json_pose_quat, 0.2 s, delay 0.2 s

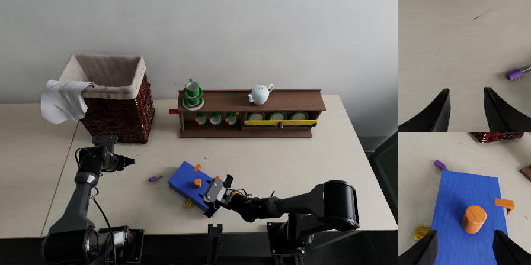R 158 -8 135, 55 62 -56, 80 -58 15, 51. L 251 322 189, 35 4 -94, 3 -100 -3, 31. Camera -158 4 998, 55 0 -83, -3 -100 -3
{"right": {"position": [0.158, -0.008, 0.135], "rotation": [0.154, -0.770, -0.433, -0.442], "gripper": 0.051}, "left": {"position": [0.251, 0.322, 0.189], "rotation": [0.016, -0.984, -0.014, -0.178], "gripper": 0.031}}

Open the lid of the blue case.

{"right": {"position": [0.155, -0.008, 0.114], "rotation": [0.157, -0.790, -0.255, -0.536], "gripper": 0.052}, "left": {"position": [0.251, 0.323, 0.191], "rotation": [0.008, -0.981, -0.042, -0.189], "gripper": 0.032}}
